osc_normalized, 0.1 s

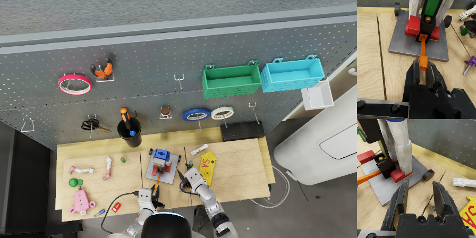R 296 -19 103, 68 60 -42, 65 -76 -2, 37. L 215 86 73, 85 -15 -50, -15 -99 4, 12. Camera 75 -10 1257, 36 2 -93, 8 -100 1

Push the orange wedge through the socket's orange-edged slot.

[0.000, 0.000, 0.000, 0.000, 0.000, 0.000, 0.12, 0.003, -0.001, -0.001, 0.000, 0.000, 0.000, 1.00]
